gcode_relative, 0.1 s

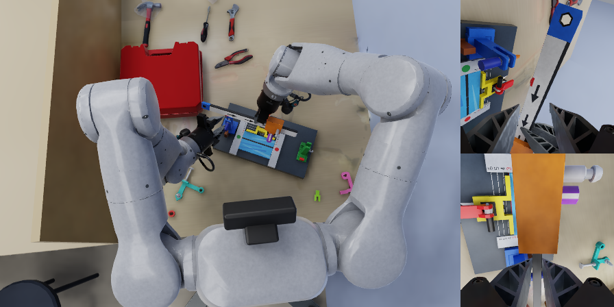R 401 -77 171, -17 31 -94, -87 40 29, 8. L 397 30 188, 61 -66 -44, 61 4 79, 30. Camera 22 50 1057, 30 -3 -95, -10 -99 0

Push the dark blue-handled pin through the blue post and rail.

T1 G91 G1 X-3.6 Y-9.7 Z-2.1 A-1.1 B-2.0 C-0.2 S0.0
T2 G91 G1 X0.1 Y0.2 Z-4.5 A-1.5 B2.6 C2.9 S29.6
